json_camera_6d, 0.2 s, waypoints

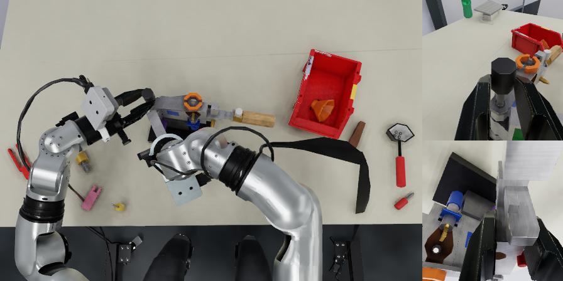R -81 21 719, -11 2 99, -90 41 -11, 20. L -117 -77 675, 80 -50 32, 57 80 -18, 20. Camera 823, 0 -26 -97
{"right": {"position": [-0.081, 0.021, 0.719], "rotation": [0.411, 0.911, 0.029, -0.904, 0.412, -0.111], "gripper": 0.020}, "left": {"position": [-0.117, -0.077, 0.675], "rotation": [0.162, -0.325, -0.932, 0.573, 0.800, -0.179], "gripper": 0.020}}

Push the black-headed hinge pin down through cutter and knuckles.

{"right": {"position": [-0.081, 0.021, 0.719], "rotation": [0.411, 0.911, 0.029, -0.904, 0.412, -0.111], "gripper": 0.005}, "left": {"position": [-0.117, -0.075, 0.685], "rotation": [0.176, -0.325, -0.929, 0.575, 0.800, -0.171], "gripper": 0.006}}
